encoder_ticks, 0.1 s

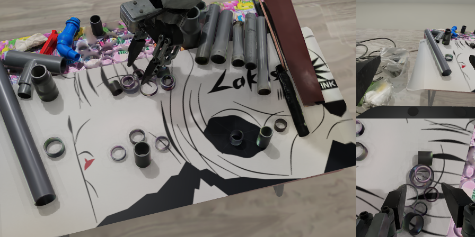R joints 16 68 -59 46 30 -14 -67, 642 -52 35, 2 51 -86, 100 -1 1, 45. L joints 101 -63 -72 -135 -39 35 25, 415 320 217, 91 -28 -30, -29 -96 2, 101. Camera 221 154 705, 39 -27 -88, -57 -82 0
2229,2819,1375,2569,2391,1889,1283,45,3194,1336,1231,514,1604,2447,2337,101

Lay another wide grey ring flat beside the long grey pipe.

2225,2843,1362,2565,2384,1878,1301,45,3194,1336,1231,514,1604,2447,2337,101
